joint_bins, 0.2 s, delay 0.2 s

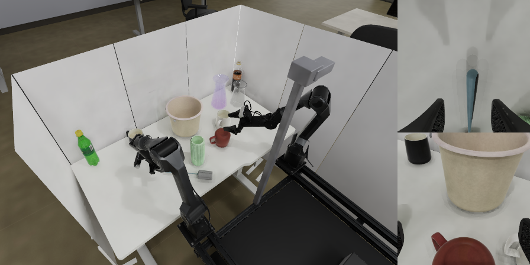R joints 25 80 -19 -12 -38 4, 304 -118 184, 77 55 -33, 60 -80 3, 99. L joints 8 109 -70 -20 66 -30, 319 285 79, -15 -34 -93, 76 -64 11, 38. Camera -351 527 1049, 57 -39 -72, -57 -82 0

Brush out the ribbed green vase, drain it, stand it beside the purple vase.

147 129 122 139 136 123 255 128 128 128 128 128 128 101
